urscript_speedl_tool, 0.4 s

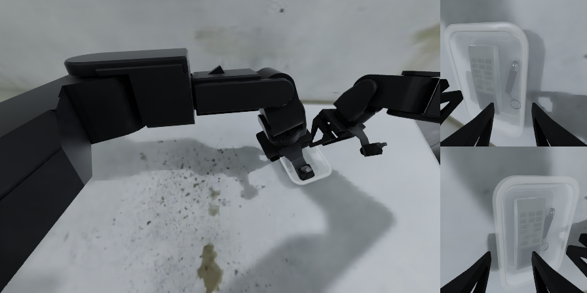R 265 443 273, -29 95 -15, -90 -32 -30, 48. L 167 440 242, 32 94 8, -89 33 -30, 43. Base. Camera 500, 1 86 50, 100 -1 0

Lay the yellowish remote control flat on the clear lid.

speedl(in_tool([0.002, 0.007, -0.008, -0.02, 0.00, 0.00]), a=5) # right
rq_move(132) # right
speedl(in_tool([0.002, -0.003, -0.007, 0.00, 0.01, 0.00]), a=5) # left
rq_move(142) # left
set_base([0.000, 0.000, 0.000])
